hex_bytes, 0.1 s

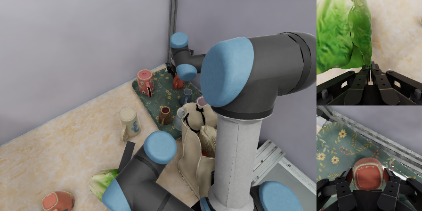R 117 687 696, 12 97 23, 90 -1 -43, 58. L -71 650 165, -27 96 3, 19 3 98, 3. Camera 757, 0 81 59, 100 0 0

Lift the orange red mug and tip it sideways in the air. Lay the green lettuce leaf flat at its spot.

800800800800800800C9A7FB803806800800800FFB
